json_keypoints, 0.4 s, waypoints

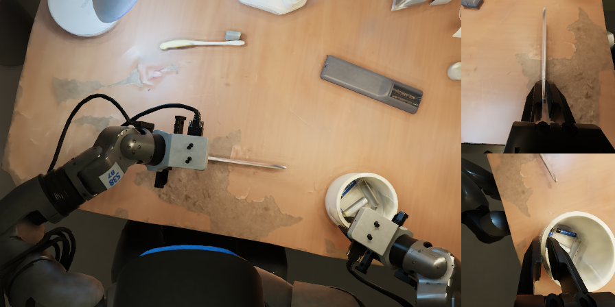R 77 -242 59, 29 51 -81, 86 -51 -1, 10. L 190 -6 17, -8 -68 -73, -99 13 -1, 6. Camera 151 3 852, 5 -7 -100, -1 -100 7
{"right": {"points": [41.6, -303.0, 156.4, 63.5, -234.2, 59.4, 89.7, -249.7, 59.1]}, "left": {"points": [200.0, 75.3, 104.5, 177.3, -4.5, 16.9, 203.5, -8.0, 17.2]}}

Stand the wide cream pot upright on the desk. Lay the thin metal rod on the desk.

{"right": {"points": [41.9, -303.1, 156.4, 54.6, -228.9, 59.3, 99.3, -255.5, 58.8]}, "left": {"points": [199.2, 76.5, 103.4, 164.4, -1.7, 15.3, 216.5, -8.0, 15.9]}}
